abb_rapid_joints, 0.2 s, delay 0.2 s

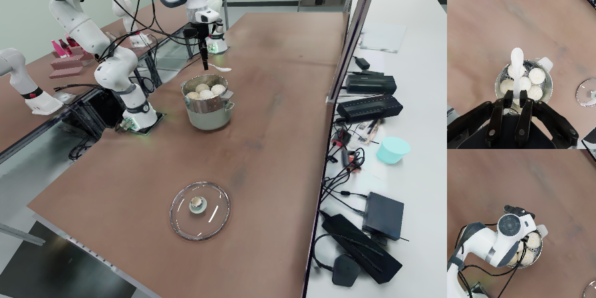R joints 11 -23 15 -135 4 111 -11, 375 187 308, -1 -5 -100, 58 -82 4, 15. Camera 878 -607 745, -34 56 -75, 91 40 -12
MoveAbsJ [11.0,-22.9,14.9,-135.5,4.2,110.6,-11.3], vmax, fine, tool0;
g_MoveTo 14.9;

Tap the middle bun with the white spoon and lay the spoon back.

MoveAbsJ [9.6,-13.5,21.4,-127.0,1.5,114.7,9.7], vmax, fine, tool0;
g_MoveTo 0.5;
